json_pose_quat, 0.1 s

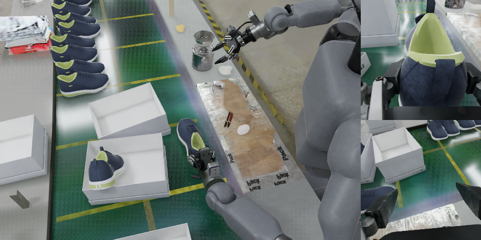R 422 -340 260, 77 20 -60, 26 -97 0, 88. L 434 1 37, 41 -86 -29, -90 -43 0, 65. Camera 367 700 1039, 13 -63 -76, -98 -20 0
{"right": {"position": [0.422, -0.340, 0.260], "rotation": [0.055, -0.887, -0.116, -0.443], "gripper": 0.088}, "left": {"position": [0.434, 0.001, 0.037], "rotation": [0.318, 0.681, -0.428, 0.503], "gripper": 0.065}}

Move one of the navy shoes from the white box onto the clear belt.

{"left": {"position": [0.436, 0.000, 0.037], "rotation": [0.319, 0.680, -0.426, 0.505], "gripper": 0.024}}
